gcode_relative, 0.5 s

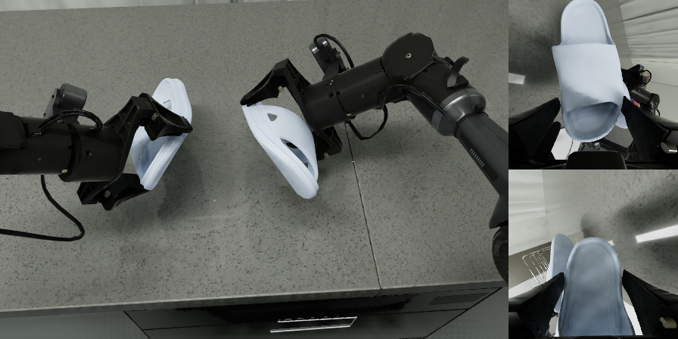R 405 -15 105, 11 80 -60, -36 -53 -77, 92. L 326 122 159, 36 -67 -65, 30 -57 76, 96. Camera 9 24 636, 52 -3 -85, -5 -100 0

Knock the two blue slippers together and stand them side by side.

T1 G91 G1 X20.5 Y-33.7 Z-8.7 A-32.8 B-12.8 C7.6 S75.0
T2 G91 G1 X26.5 Y-14.6 Z-34.1 A33.9 B-7.8 C-19.6 S79.2
